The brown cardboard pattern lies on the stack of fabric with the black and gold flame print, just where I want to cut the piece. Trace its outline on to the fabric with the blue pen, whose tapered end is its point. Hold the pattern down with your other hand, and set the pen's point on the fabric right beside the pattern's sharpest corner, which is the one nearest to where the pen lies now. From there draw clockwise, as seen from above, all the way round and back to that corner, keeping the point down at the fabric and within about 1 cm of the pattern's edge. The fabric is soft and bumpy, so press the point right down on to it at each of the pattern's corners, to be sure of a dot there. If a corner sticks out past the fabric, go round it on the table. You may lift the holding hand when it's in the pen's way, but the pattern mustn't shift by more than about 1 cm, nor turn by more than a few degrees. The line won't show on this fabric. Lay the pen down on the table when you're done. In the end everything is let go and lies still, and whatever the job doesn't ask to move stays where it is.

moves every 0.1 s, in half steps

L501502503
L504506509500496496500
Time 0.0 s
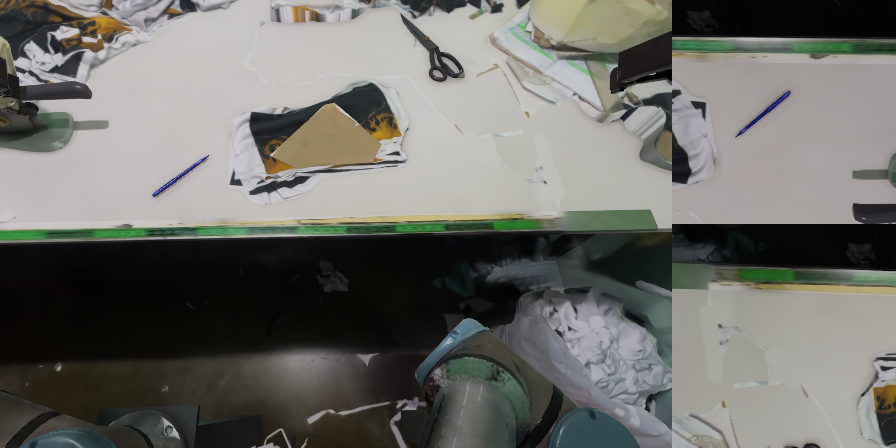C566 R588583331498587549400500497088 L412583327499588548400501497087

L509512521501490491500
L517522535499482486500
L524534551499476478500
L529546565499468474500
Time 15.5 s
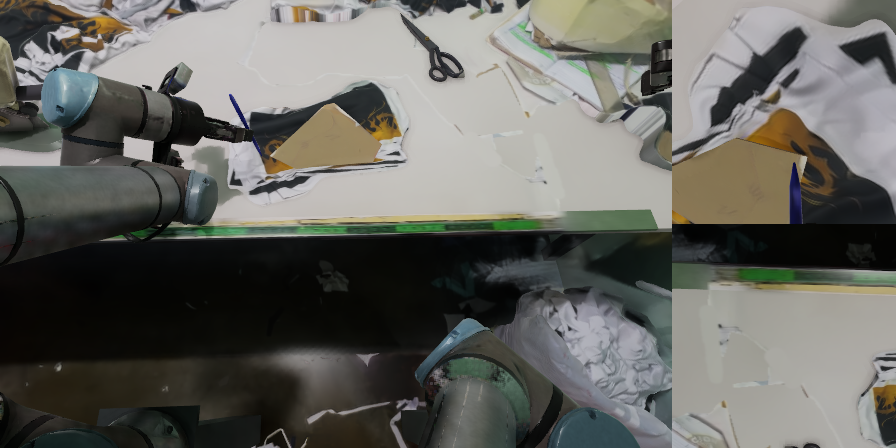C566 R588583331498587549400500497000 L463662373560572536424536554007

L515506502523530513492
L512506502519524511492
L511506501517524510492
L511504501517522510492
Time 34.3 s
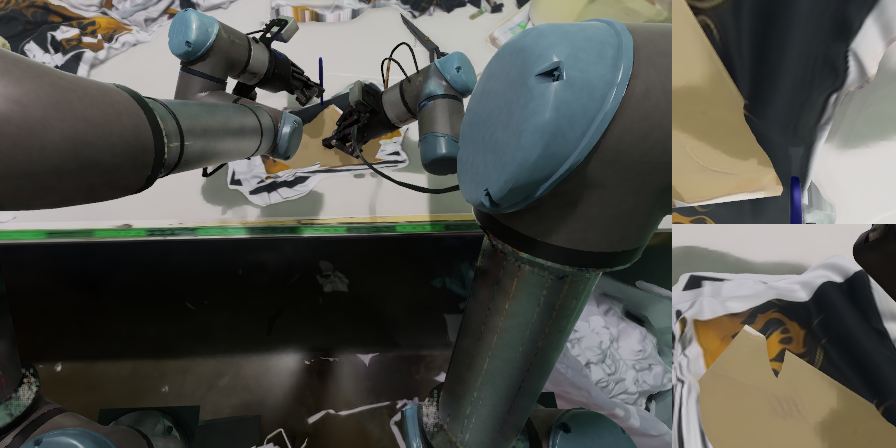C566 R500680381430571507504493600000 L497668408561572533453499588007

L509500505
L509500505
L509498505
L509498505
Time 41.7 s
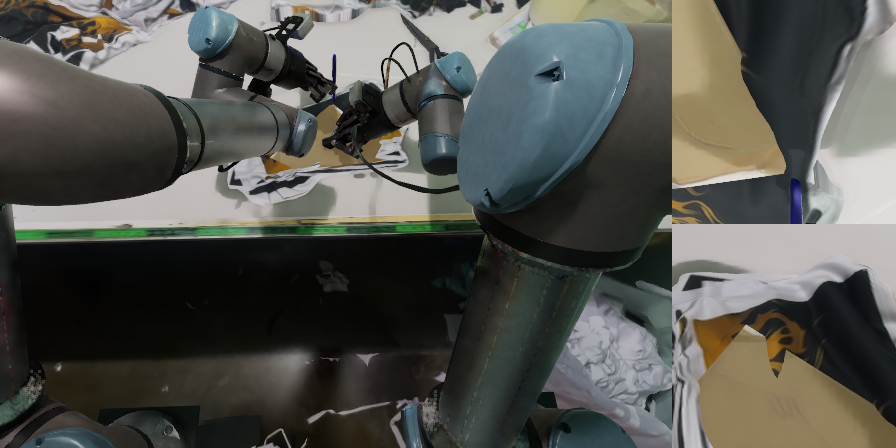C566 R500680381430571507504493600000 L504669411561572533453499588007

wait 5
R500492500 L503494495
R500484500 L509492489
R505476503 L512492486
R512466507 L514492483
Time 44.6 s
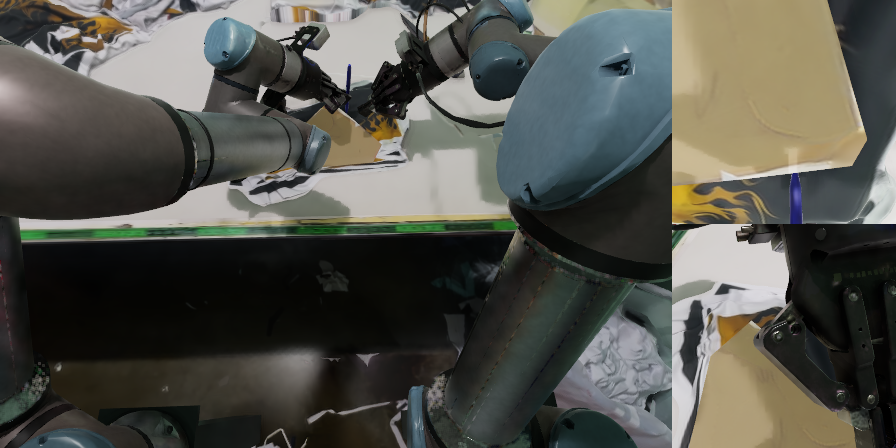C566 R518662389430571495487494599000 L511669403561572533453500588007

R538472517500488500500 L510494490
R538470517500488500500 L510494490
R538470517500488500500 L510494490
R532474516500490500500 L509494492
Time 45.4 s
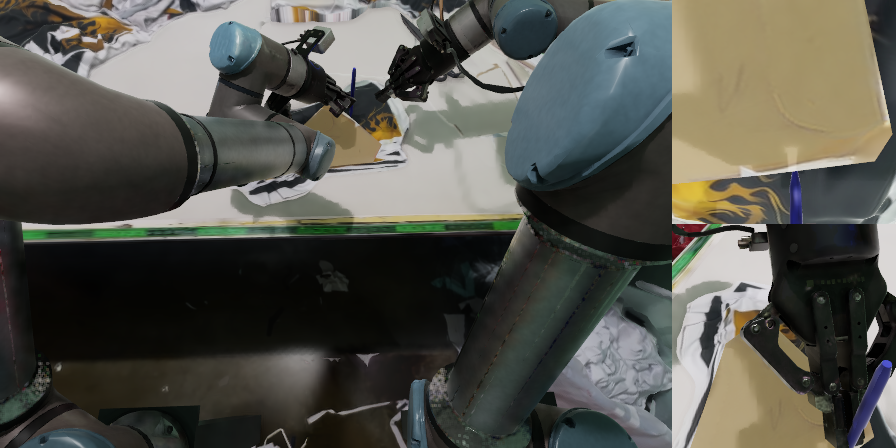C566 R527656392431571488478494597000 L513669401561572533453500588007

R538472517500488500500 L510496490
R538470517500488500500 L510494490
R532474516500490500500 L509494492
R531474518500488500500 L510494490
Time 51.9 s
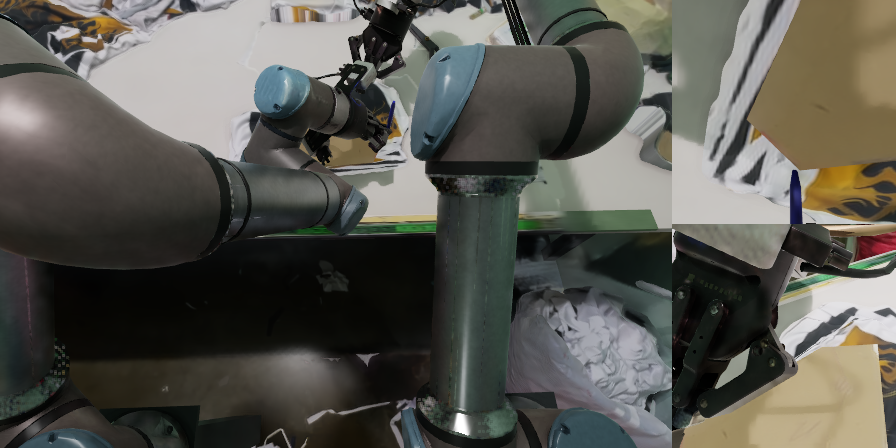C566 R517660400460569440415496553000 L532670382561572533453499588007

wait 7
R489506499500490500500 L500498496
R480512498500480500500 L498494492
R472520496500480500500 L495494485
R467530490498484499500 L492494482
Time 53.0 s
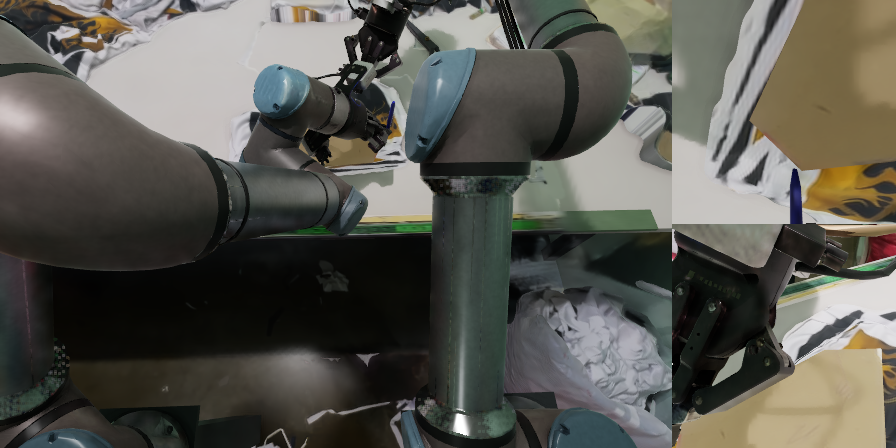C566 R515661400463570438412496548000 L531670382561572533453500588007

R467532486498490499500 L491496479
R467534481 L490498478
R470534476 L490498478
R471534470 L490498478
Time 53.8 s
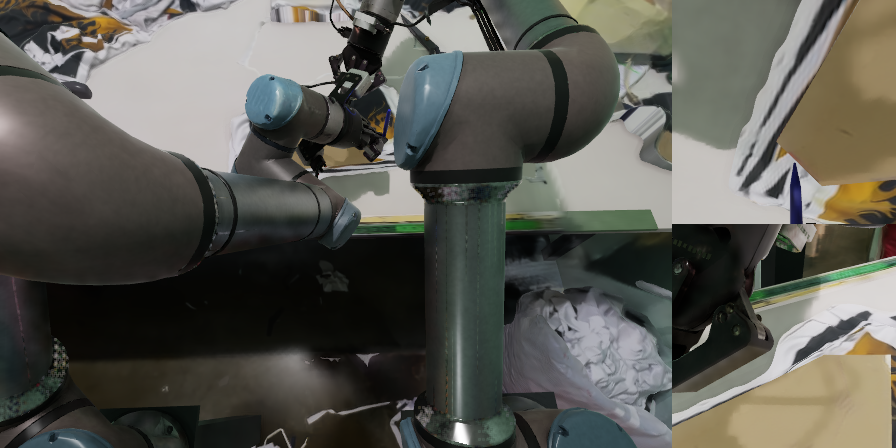C566 R509667394466569437411497545000 L529670377561572533453500588007

R477528464 L488496477
R477528464 L488494477
R477526464 L488496477
R479526465 L490496478
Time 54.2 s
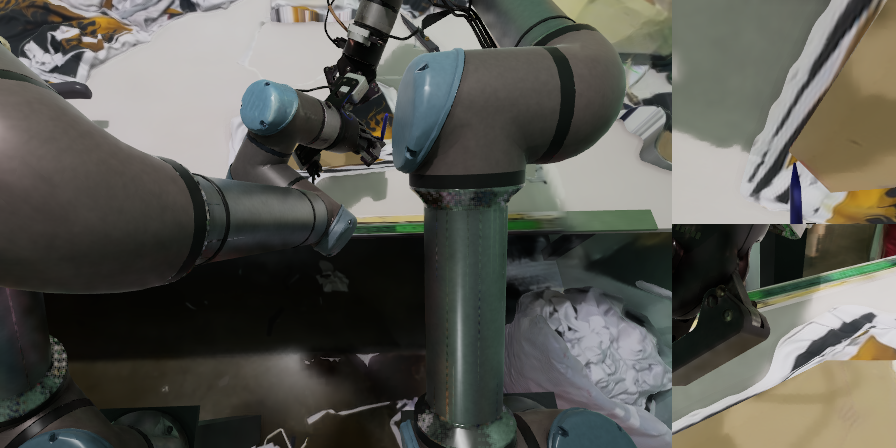C566 R506671389466569437411497545000 L527670374561572533453500588007

R482520471 L492496482
R484520472 L493498484
R484518475 L493498484
R486518476 L494498487
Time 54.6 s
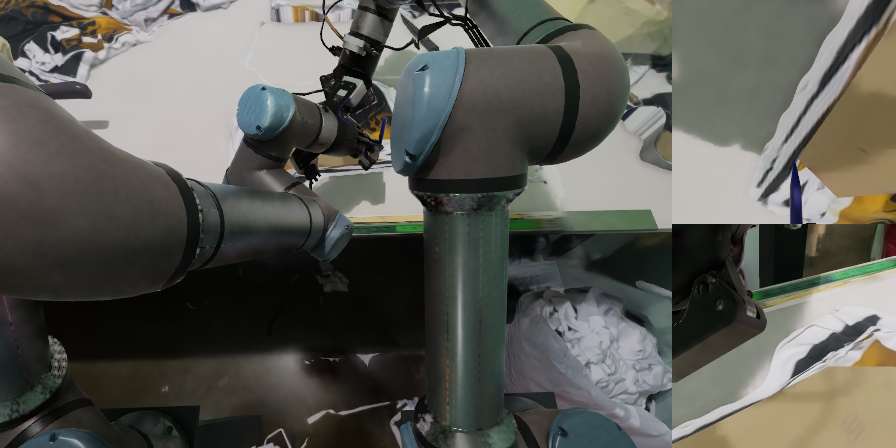C566 R504673386466569437411497545000 L526669371561572533453500588007

R486516476 L494500487
R487516479 L494502490
R487516479 L496502491
R488514481 L495504493
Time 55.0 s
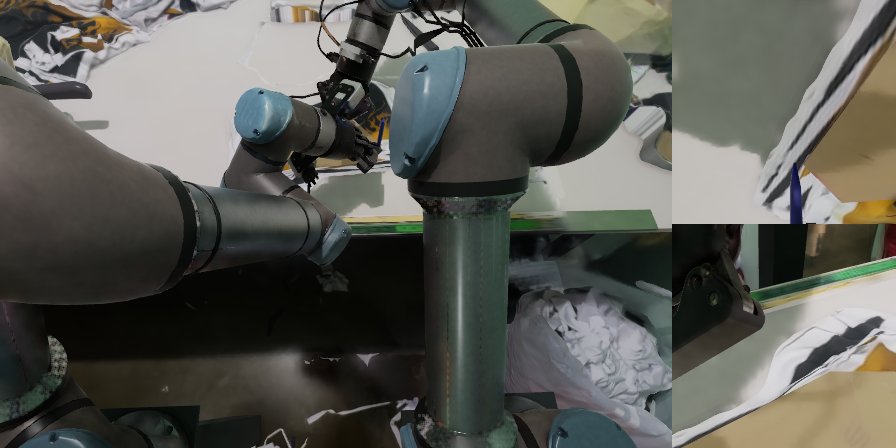C566 R502675384466569437411497545000 L526670370561572533453500588007

R490512485 L497502494
R492510486 L498502496
R493510489 L499504497
R493510489
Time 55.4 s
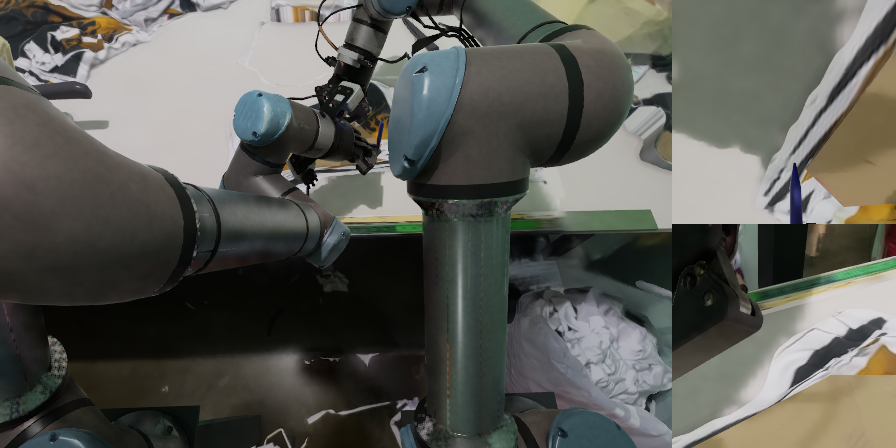C566 R501676382466569437411497545000 L525670370561572533453500588007

R493510489
R493508489 L500506500
R493508489 L498506499
R494508490 L498508499
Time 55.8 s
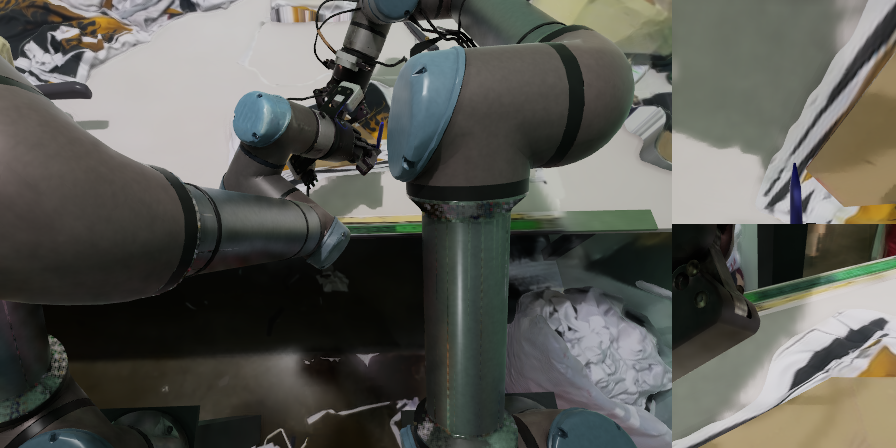C566 R501677381466569437411497545000 L525670370561572533453499588007

R496506491 L498506499
R497506494
R498508496
R498508496
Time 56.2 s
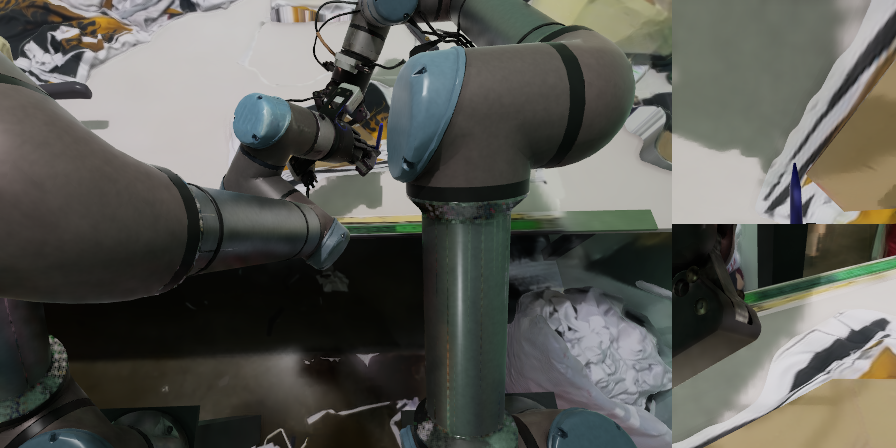C566 R500677380466569437411497545000 L525671369561572533453499588007

R498510496
R499510497
R499512497
R498510499
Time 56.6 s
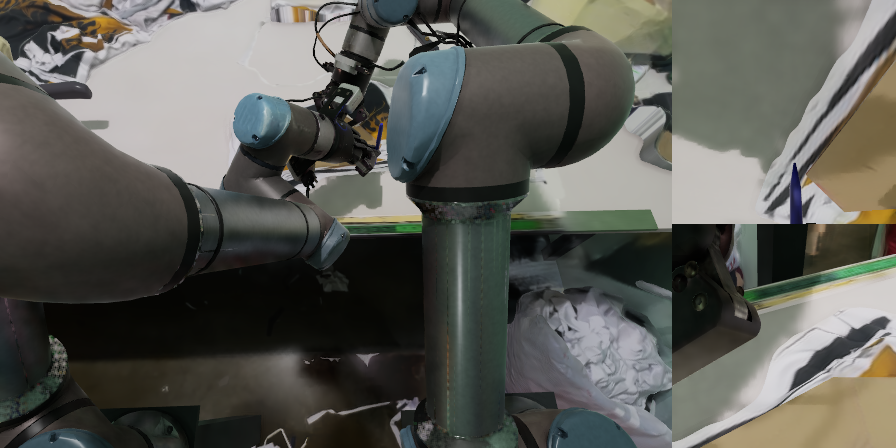C566 R500678380466570437411497545000 L525671369561572533453499588007

R498512499
R499512497
R499514497
R499514497
R499512497
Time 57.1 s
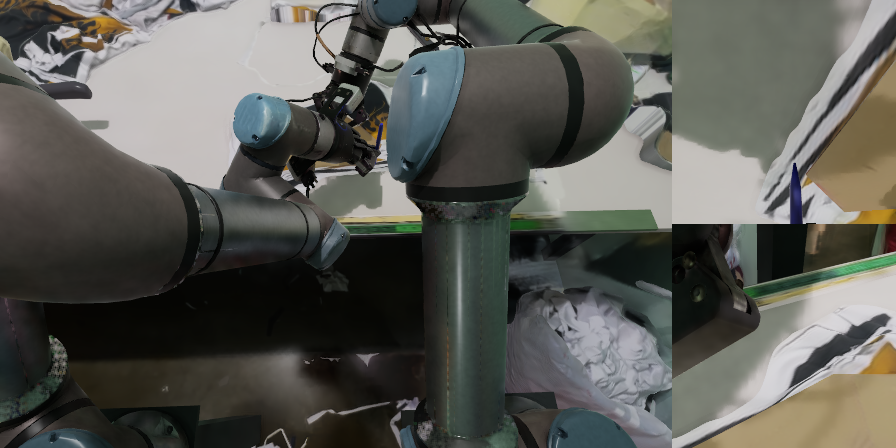C566 R500679380466570437411497545000 L525671369561572533453499588007

R499510497
R499508497
R499508497
R499508497
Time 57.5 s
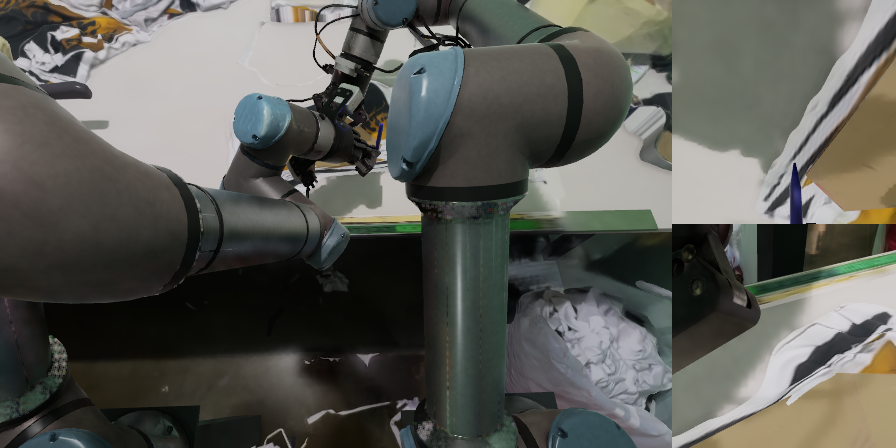C566 R500679380466570437411497545000 L525671369561572533453499588007

R499506497
R498504499
hold
L502500501
L502502501
L502504501
L500506500
L500508500
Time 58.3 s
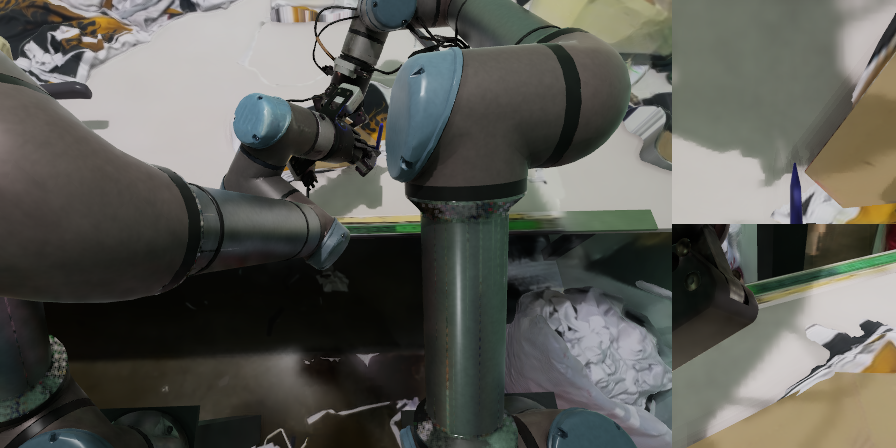C566 R500680380466569437411497545000 L525671370561572533453499588007

L500510500
L500510500
L500510500
L500508500
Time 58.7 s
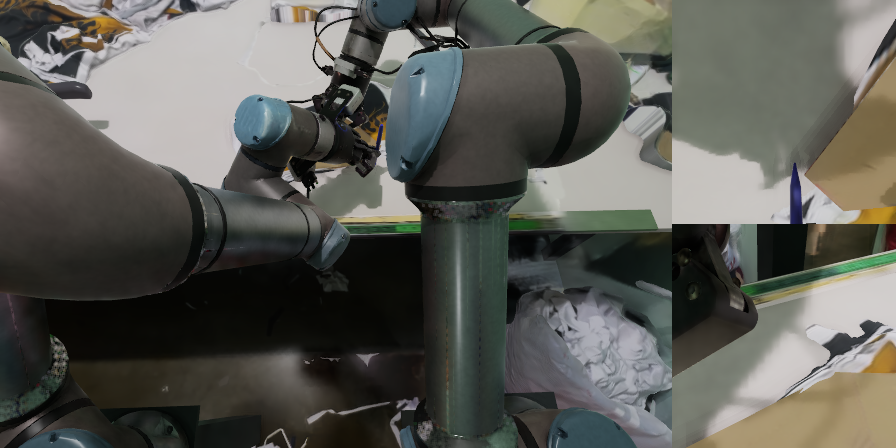C566 R500680380466569437411497545000 L525672370561572533453499588007

L500500500
hold
L500498500
L498496499
L498494499
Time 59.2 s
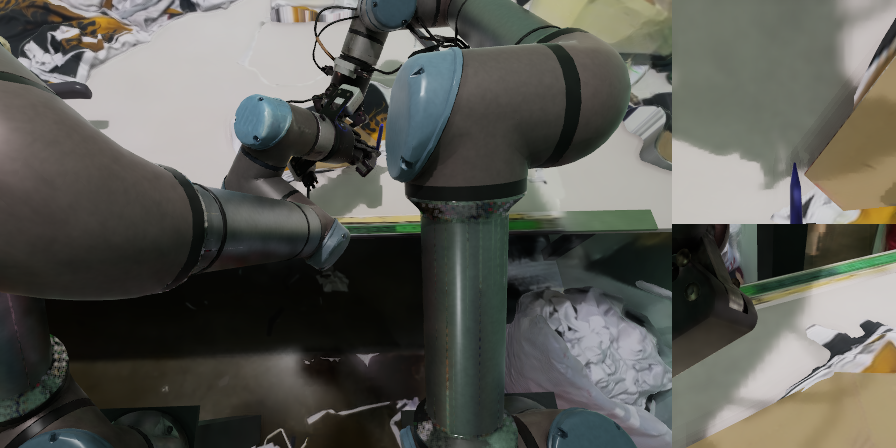C566 R500680380466569437411497545000 L525672370561572533453499588007

L498494499
L500494500
hold
hold
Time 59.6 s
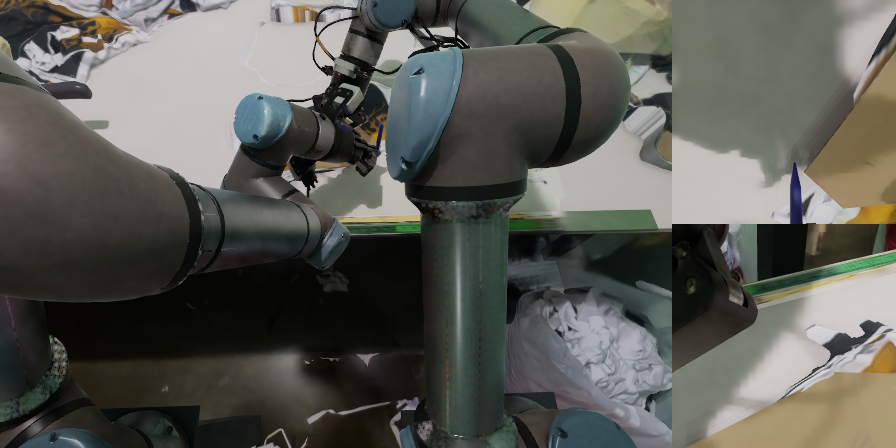C566 R500680380466569437411497545000 L525671370561572533453499588007

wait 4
L494492499
L488484498
L477486496
L466490495
L460494493
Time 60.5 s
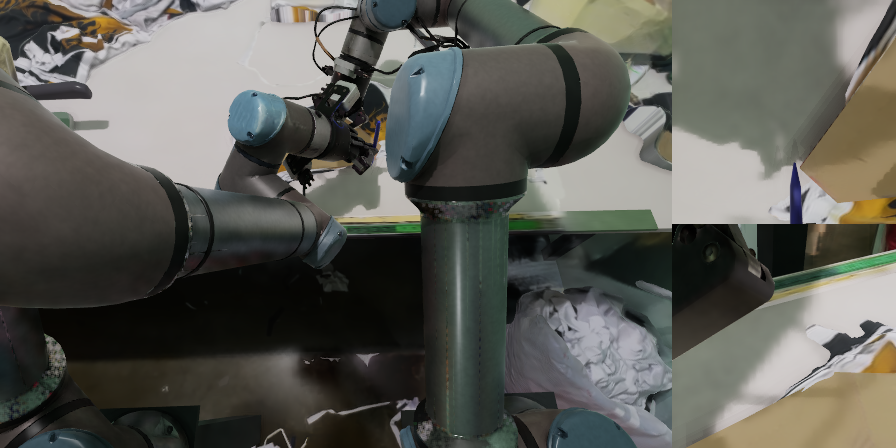C566 R500680380466569437411497545000 L523669369561572533453499588007

L456498493
L454500492
L453500494
L453500494
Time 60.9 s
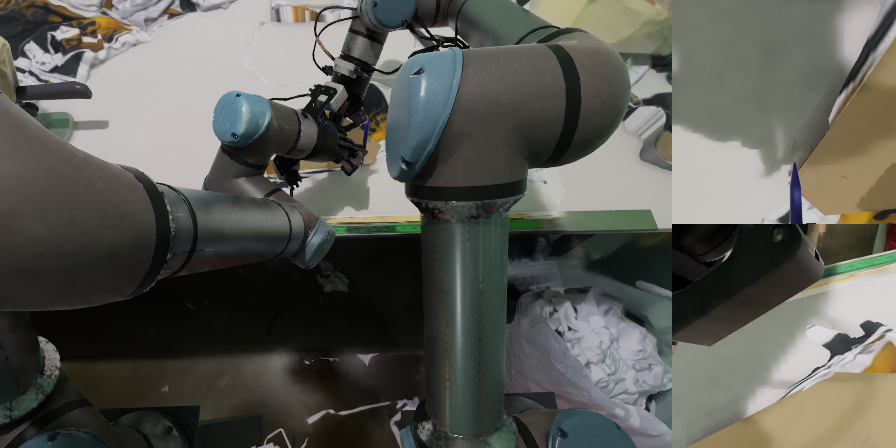C566 R500680380466569437411497545000 L518669369561572533453499588007

L453500494
L453500494
L453500494
L453500494
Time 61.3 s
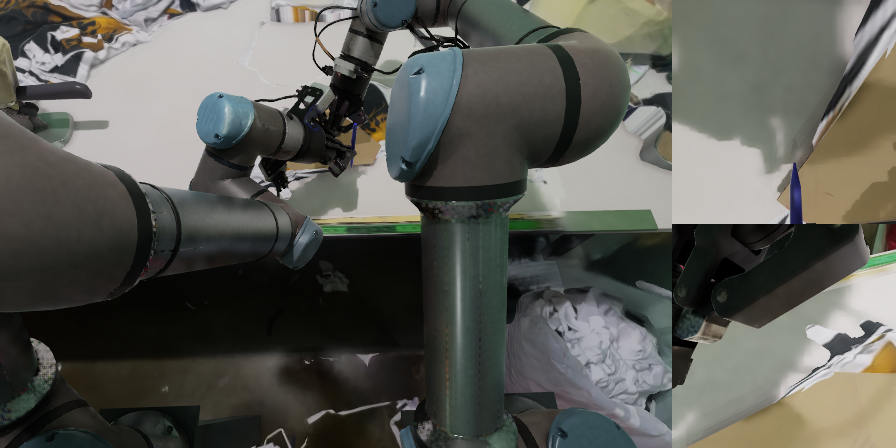C566 R500680380466569437411497545000 L512669368561572533453499588007

L455500495
L455500495
L455500495
L453500494
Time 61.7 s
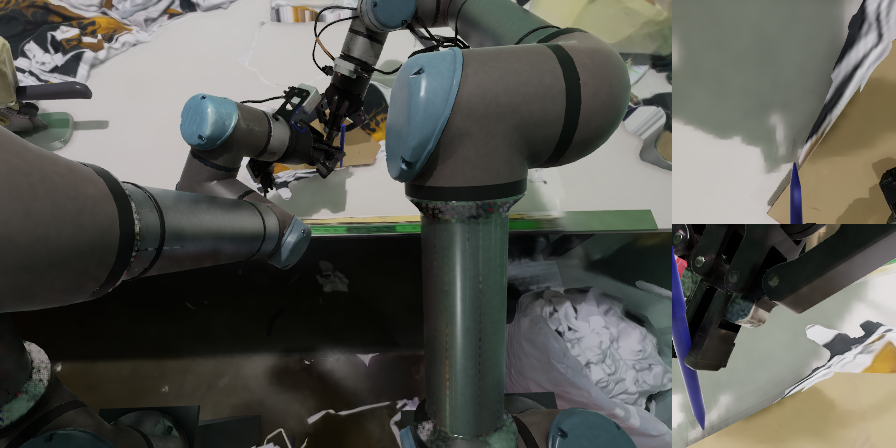C566 R500680380466569437411497545000 L507669367561572533453499588007

L453500494
L453500494
L453500494
L453500494
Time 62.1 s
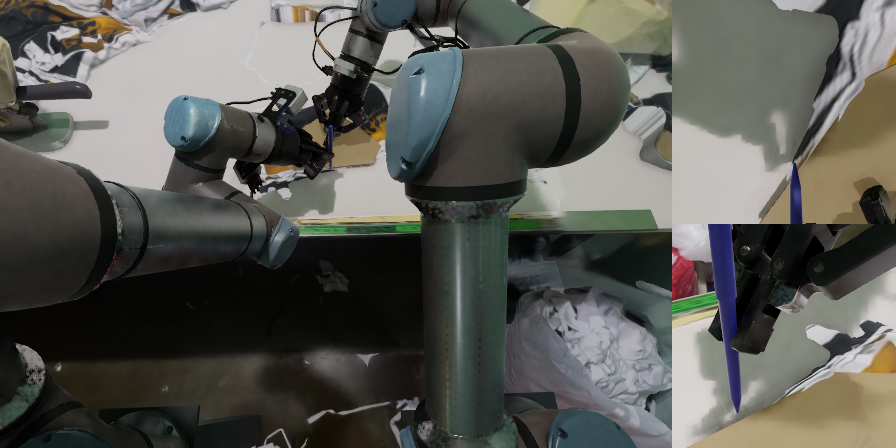C566 R500680380466569437411497545000 L501669367561572533453499588007

L453500494
L454500492
L456500493
L465500494
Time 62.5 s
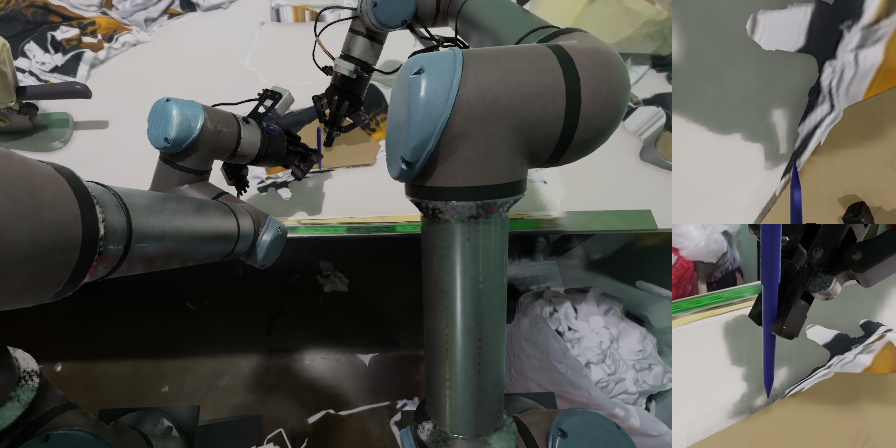C566 R500680380466569437411497545000 L496669366561572533453499588007

L468500496
L470500496
L471500495
L477500496
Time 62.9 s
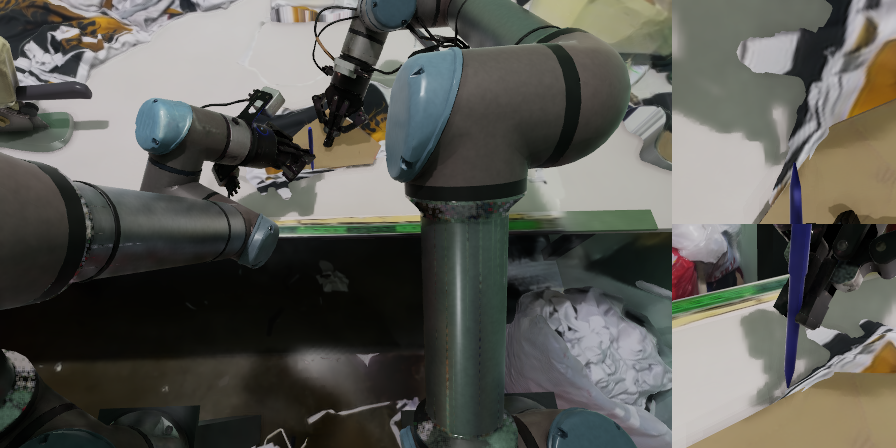C566 R500680380466569437411497545000 L492669365561572533453499588007

L479500497
L479500497
L479502497
L480502495
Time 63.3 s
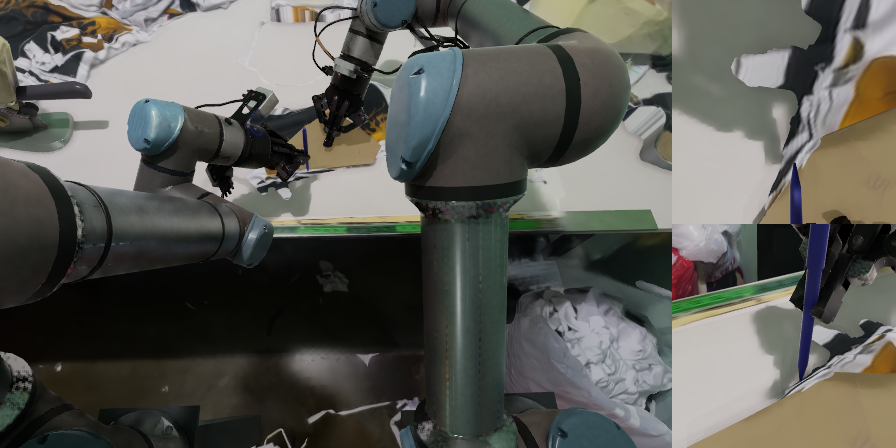C566 R500680380466569437411497545000 L490669365561572533453499588007

L481502496
L484502496
L486500497
L486500497
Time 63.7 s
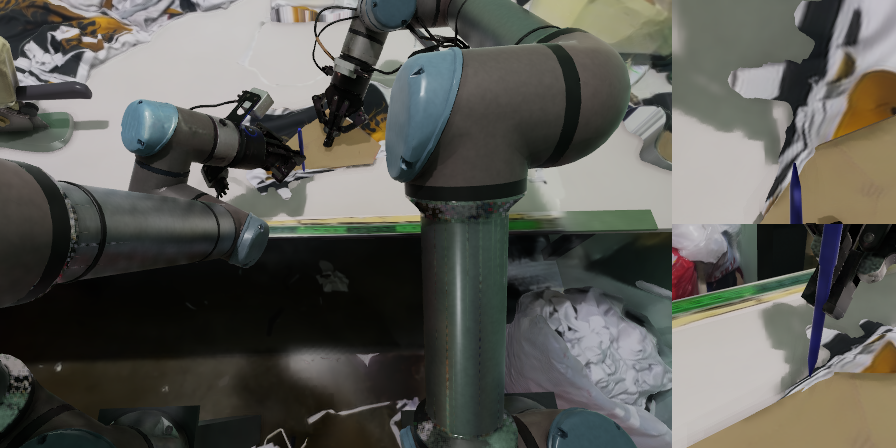C566 R500680380466569437411497545000 L488669365561572533453499588007

L488500498
L488502498
L489502499
L489502499
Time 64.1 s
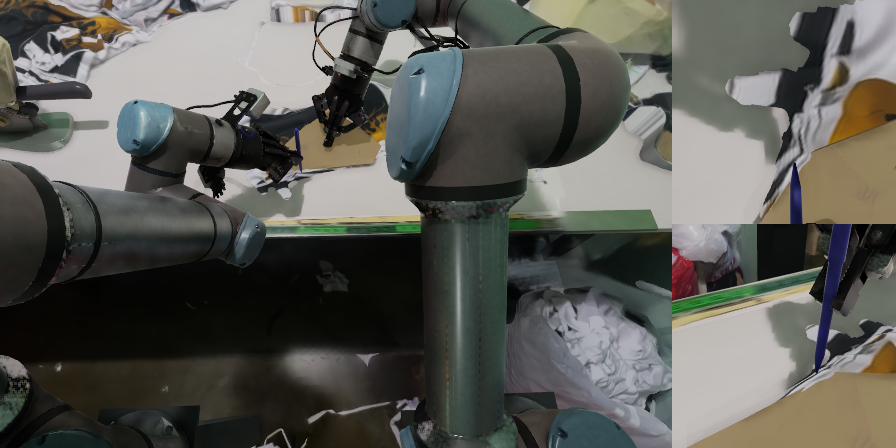C566 R500680380466569437411497545000 L486669365561572533453499588007

L489502499
L490500497
L492500498
L492500498
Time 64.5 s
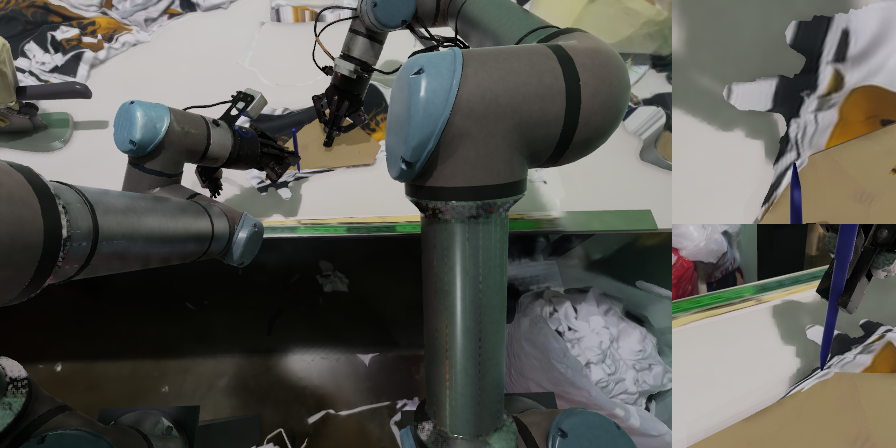C566 R500680380466569437411497545000 L485669364561572533453499588007

L492502498
L491502499
L491502499
L491502499
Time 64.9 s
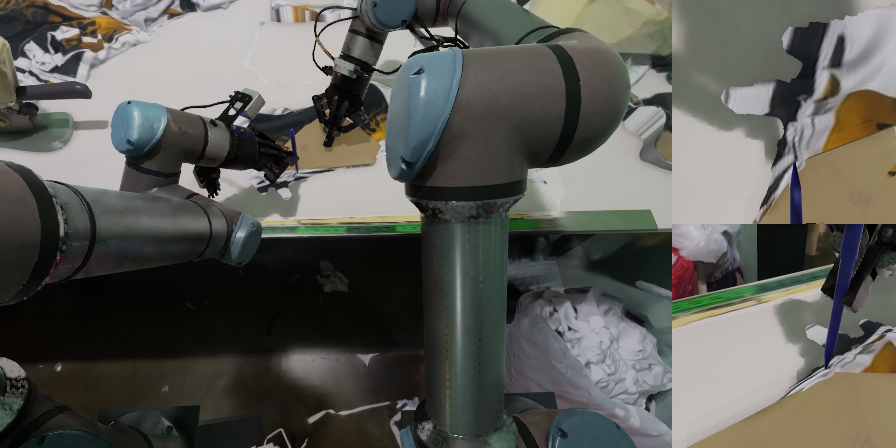C566 R500680380466569437411497545000 L484669364561572533453499588007

L491502499
L494500499
L495500497
hold
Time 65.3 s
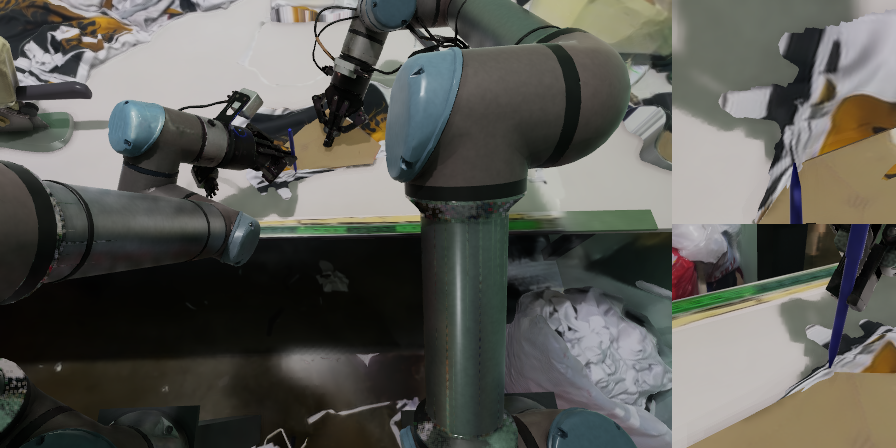C566 R500680380466569437411497545000 L483669364561572533453499588007

hold
L498504499
L498506499
L498506499
L500508500
L500510500
L500510500
L500510500
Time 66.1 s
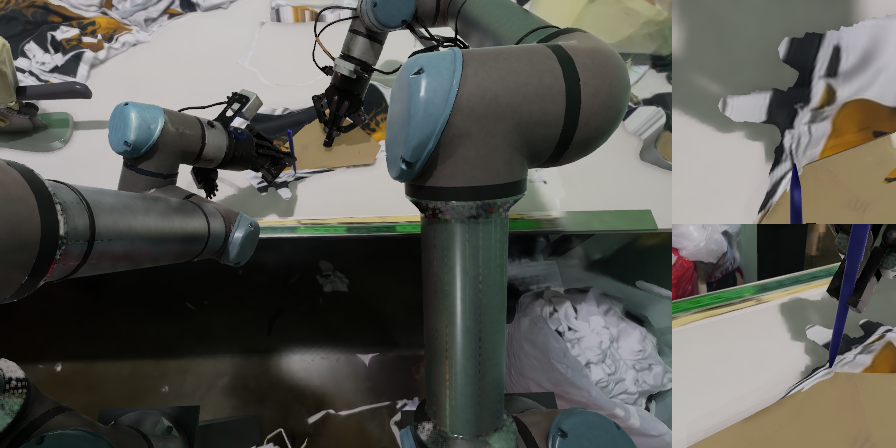C566 R500680380466569437411497545000 L483669364561572533453499588007

L500510500
L500508500
L498508499
L500500500
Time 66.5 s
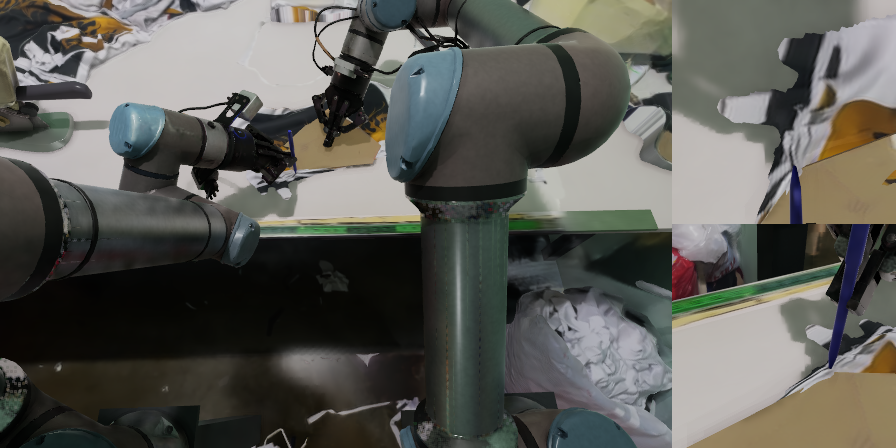C566 R500680380466569437411497545000 L483670364561572533453499588007

hold
L500498500
L500496500
L500494500
L502496501
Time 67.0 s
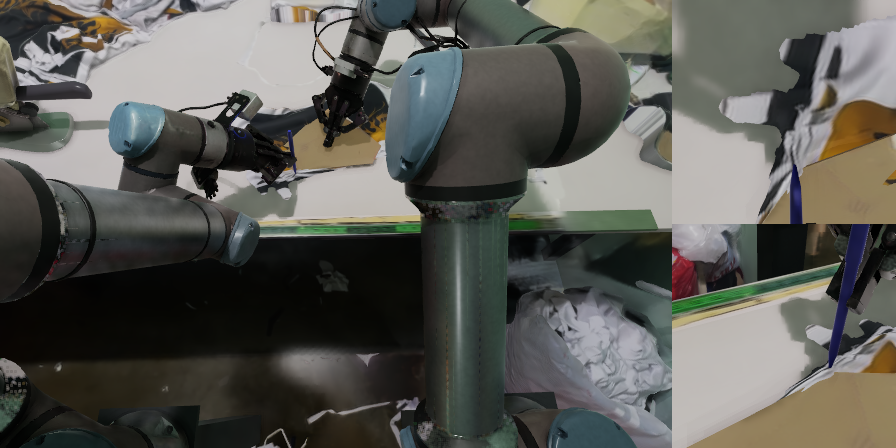C566 R500680380466569437411497545000 L483670364561572533453500588007

L501496503
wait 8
L491500499
L484498500
L474498506
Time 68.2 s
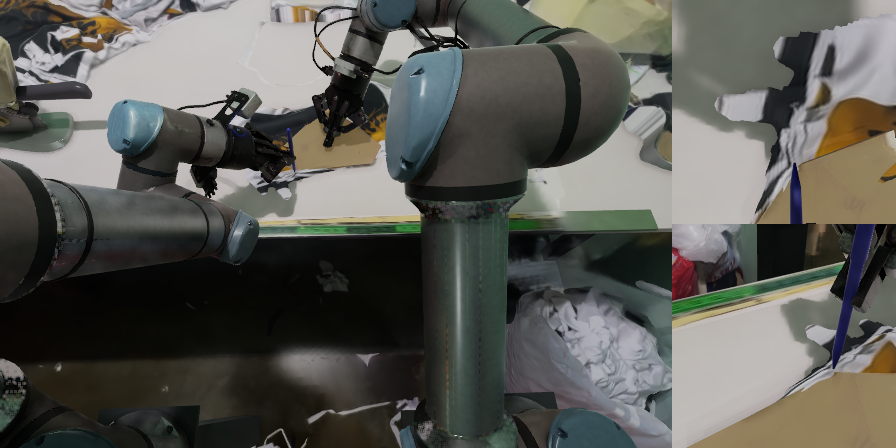C566 R500680380466569437411497545000 L482669365561572533453499588007

L467498509
L463500513
L463500516
L469500514
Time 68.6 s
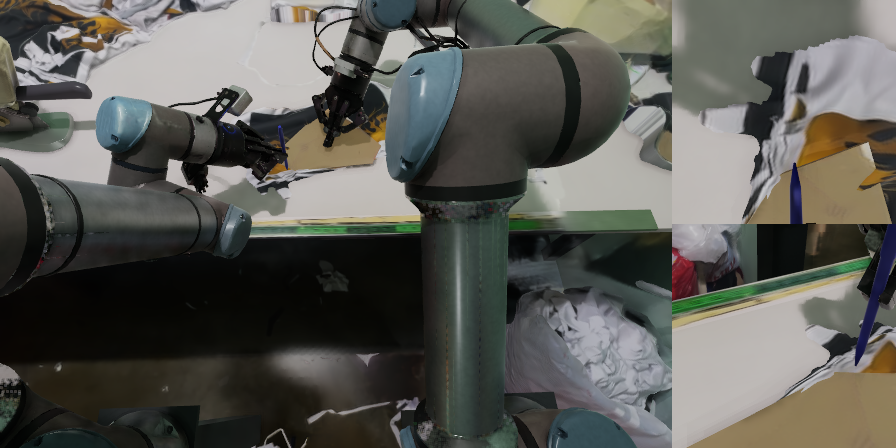C566 R500680380466569437411497545000 L478669366561572533453499588007

L471502514
L472502512
L474504513
L481504510
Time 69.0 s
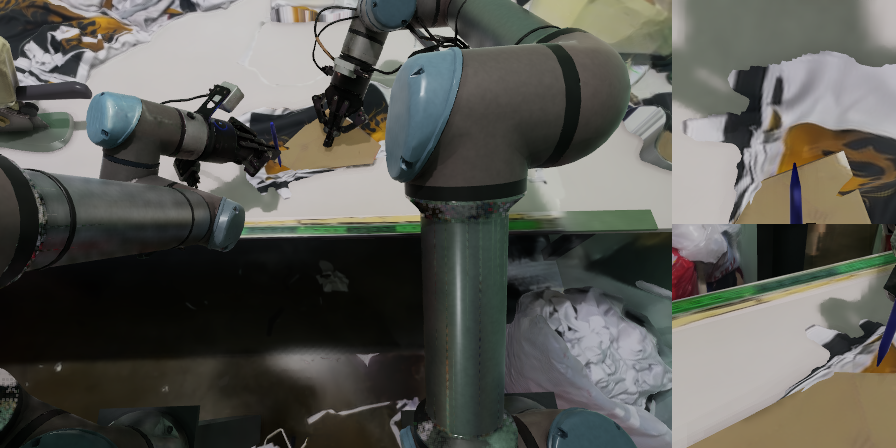C566 R500680380466569437411497545000 L475669368561572533453499588007

L481504510
L482502508
L482502508
L482502508
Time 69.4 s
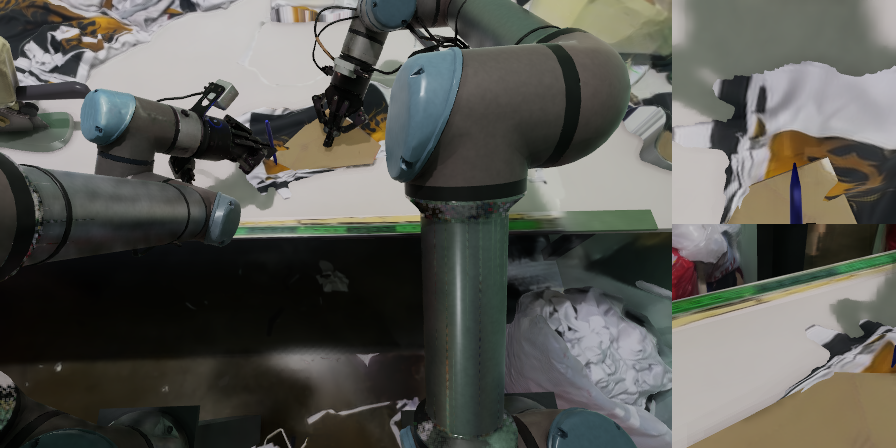C566 R500680380466569437411497545000 L473669369561572533453499588007

L484502507
L487504506
L487504506
L488504505
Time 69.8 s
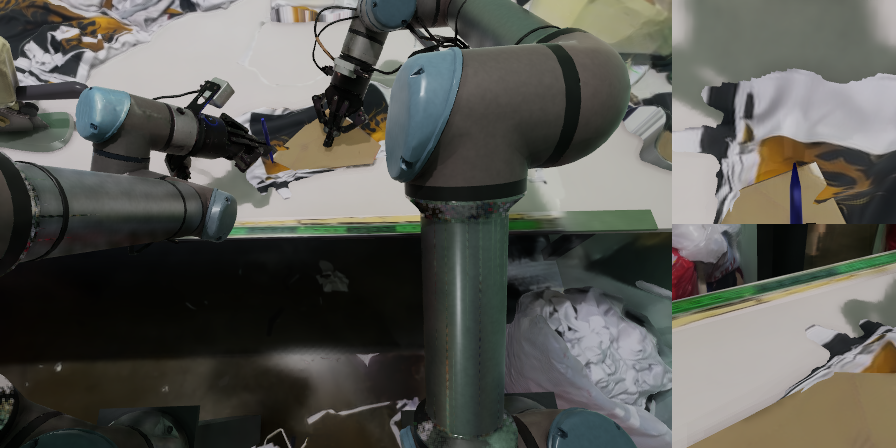C566 R500680380466569437411497545000 L471669370561572533453499588007

L488502505
L491502504
L491502504
L492502502
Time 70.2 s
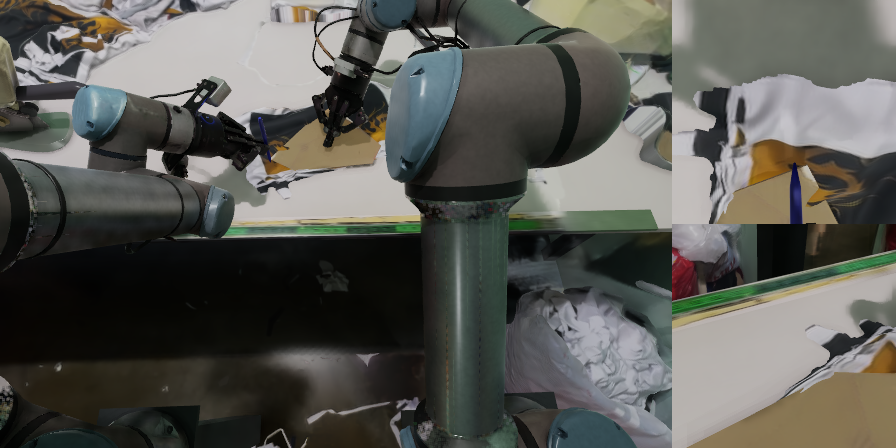C566 R500680380466569437411497545000 L469669371561572533453499588007

L492504502
L494504503
L494504503
L495502504
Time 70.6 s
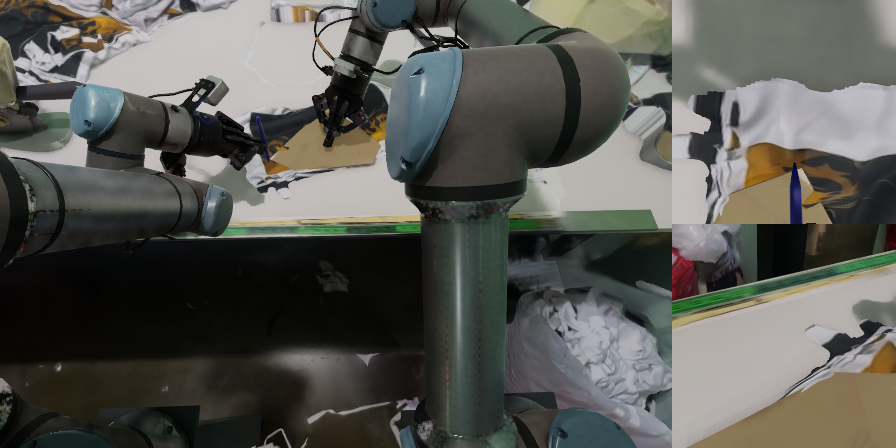C566 R500680380466569437411497545000 L468669371561572533453499588007

L495502504
L495502504
L494502506
L496504507
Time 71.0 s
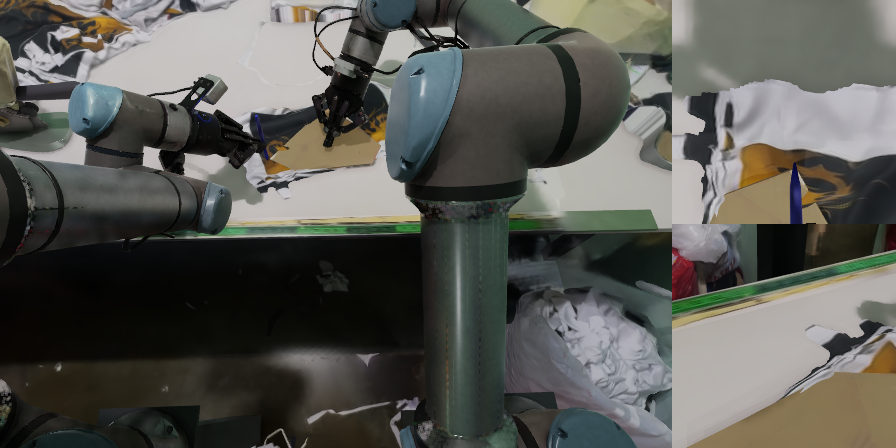C566 R500680380466569437411497545000 L468669372561572533453499588007

L496504507
L498504503
hold
hold
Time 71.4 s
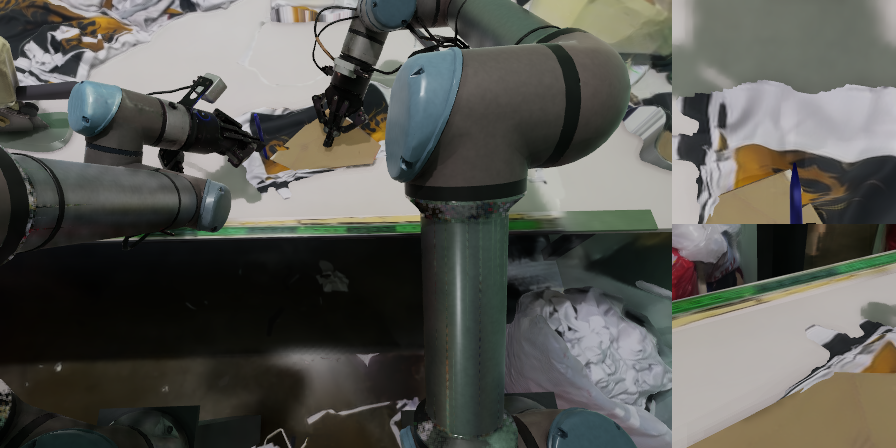C566 R500680380466569437411497545000 L467669373561572533453499588007

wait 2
L500504500
L500504500
L500506500
L500506500
L500506500
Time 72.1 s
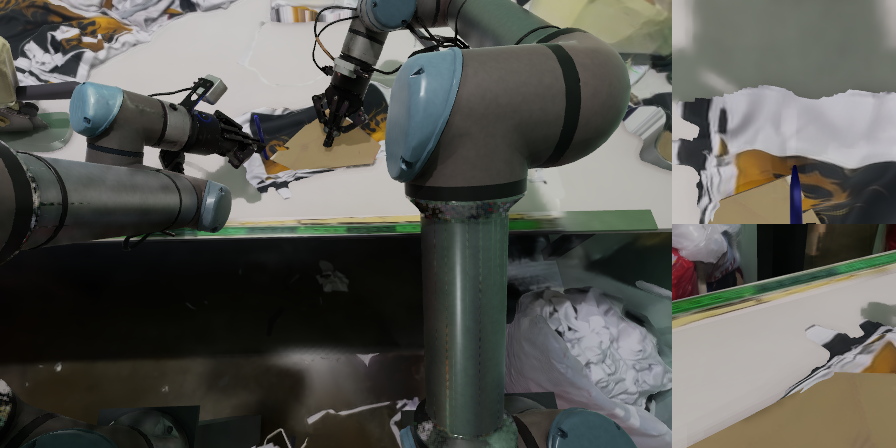C566 R500680380466569437411497545000 L467670373561572533453500588007

L500506500
L500506500
L500508500
L500500500
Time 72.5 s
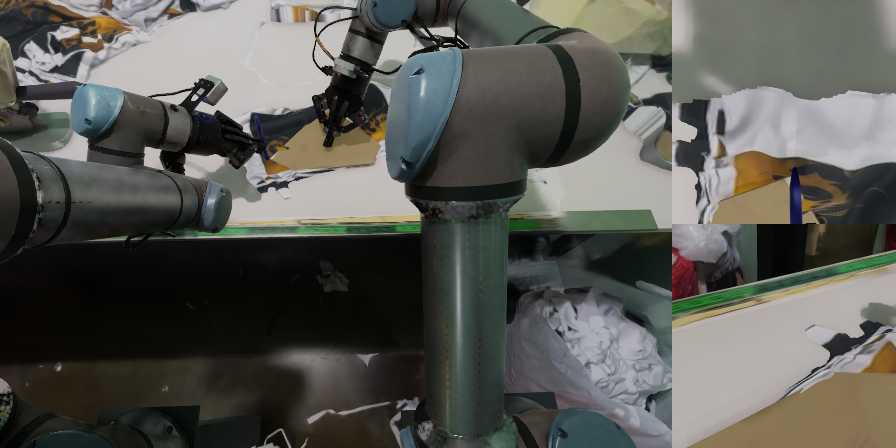C566 R500680380466569437411497545000 L468670373561572533453499588007

hold
hold
L498496499
L498494499
L498492499
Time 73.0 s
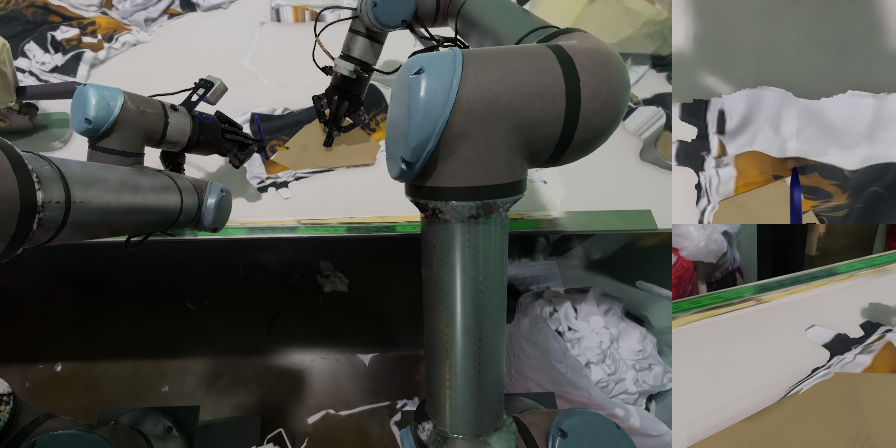C566 R500680380466569437411497545000 L468670373561572533453500588007

L500490500
L500490500
L499492502
L499494502
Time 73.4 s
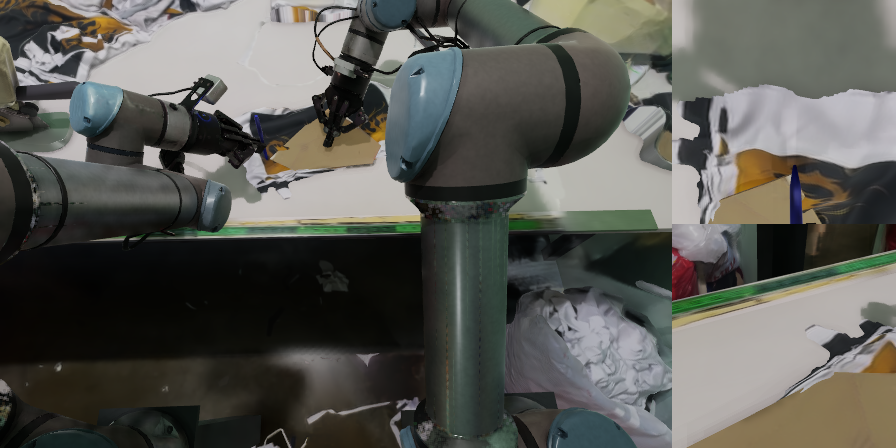C566 R500680380466569437411497545000 L468670373561572533453500588007

L499494502
L499496502
hold
hold
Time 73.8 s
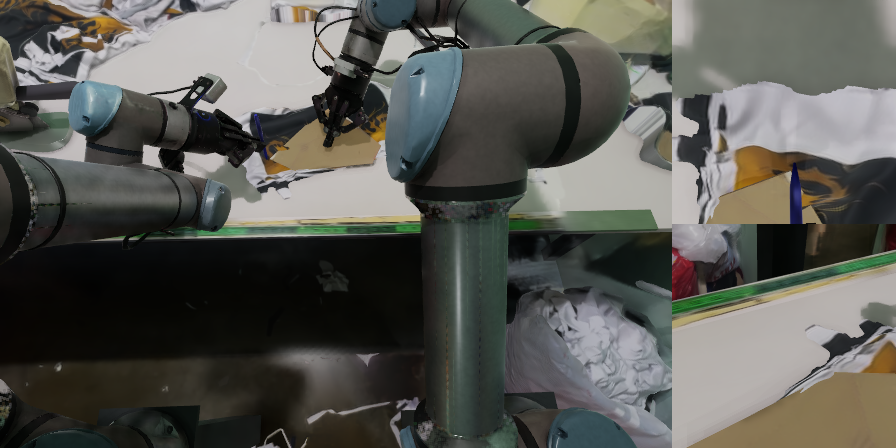C566 R500680380466569437411497545000 L467669373561572533453500588007

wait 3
R502488501 L500488500
R502478501 L498476499
R511452504 L487462495492500507492
R521428507 L474452492485498514492
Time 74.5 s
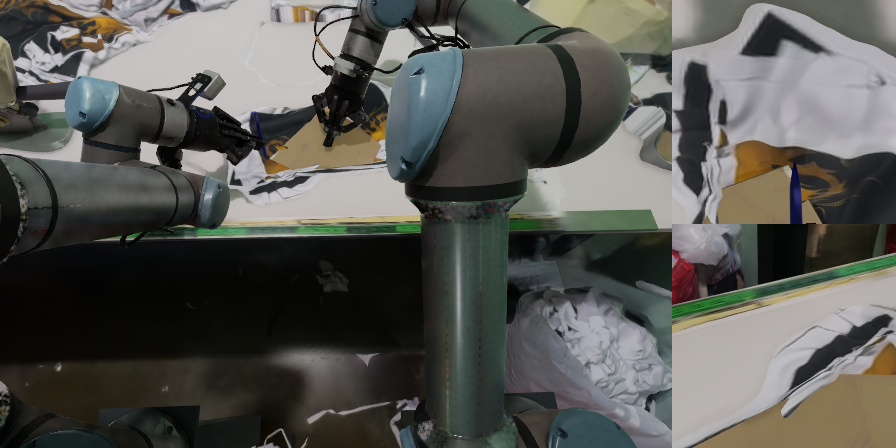C566 R500679380466569436411497545000 L467667373561573532453500588007

R528422511502500501514 L471460490481498517492
R531426513 L471468490481498517492
R532436512 L474480492484498516492
R532444512 L477486492485500514492
